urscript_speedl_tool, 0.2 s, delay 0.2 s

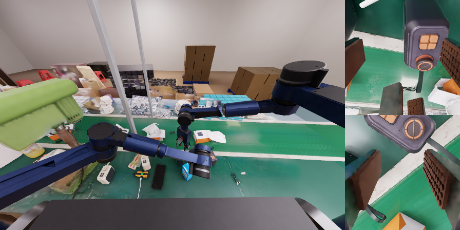R 73 610 407, 1 100 0, -71 1 70, 39. L 88 632 347, -8 91 41, -98 0 -19, 66. Base. Camera 760, 0 62 79, 100 0 0

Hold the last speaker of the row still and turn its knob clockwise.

speedl(in_tool([0.000, 0.000, 0.000, 0.00, 0.00, 0.00]), a=5) # right
rq_move(119) # right
speedl(in_tool([0.000, 0.000, 0.000, 0.00, 0.00, 0.00]), a=5) # left
rq_move(29) # left
set_base([0.004, 0.049, 0.00])
